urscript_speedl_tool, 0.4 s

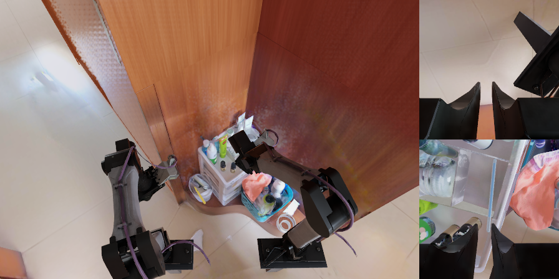R 120 849 460, 15 83 54, 77 25 -59, 16. L -232 777 301, 23 97 10, 47 -2 -88, 13. Camera 1160, -2 82 57, 100 2 0

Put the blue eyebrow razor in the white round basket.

speedl(in_tool([-0.016, 0.007, 0.030, -0.06, -0.03, -0.03]), a=5) # right
rq_move(206) # right
speedl(in_tool([0.000, 0.000, 0.000, 0.00, 0.00, 0.00]), a=5) # left
rq_move(219) # left
